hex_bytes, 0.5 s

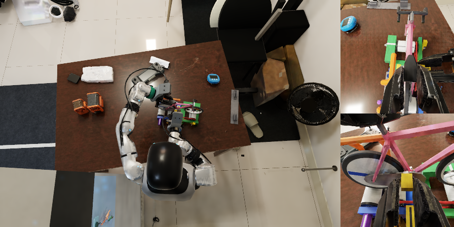R 15 953 313, 5 32 95, 97 20 -12, 14. L -6 878 351, 80 59 -12, -15 2 -99, 18. Camera 1078, -1 95 31, 100 1 0

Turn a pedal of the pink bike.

78F8C680F8367D2802FFF8008008007FA7F0800FFF
